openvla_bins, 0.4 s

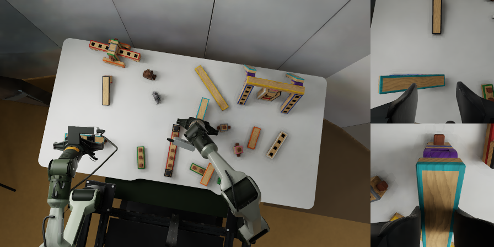R 52 4 1211, 7 -14 99, -96 -29 3, 31. L -357 48 1068, -3 -36 93, 100 2 3, 46. Camera 1295, 0 -11 -99

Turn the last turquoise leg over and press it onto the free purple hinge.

127 128 129 128 128 128 0 128 129 129 127 128 128 117
